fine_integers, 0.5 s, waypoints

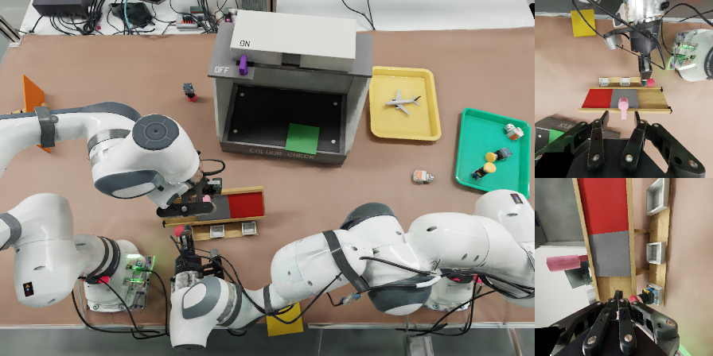R 82 276 119, 86 22 -47, -48 0 -88, 0. L 148 205 271, -1 -1 -100, -8 100 -1, 52. Camera -88 16 1042, 35 1 -94, 0 -100 -1
8206,27597,11921,-16086,14096,-7230,0,14820,20506,27106,1302,-31286,109,5213

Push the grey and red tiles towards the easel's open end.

10886,27832,10546,-16189,14078,-7577,0,14703,20699,27104,1289,-31280,61,5211
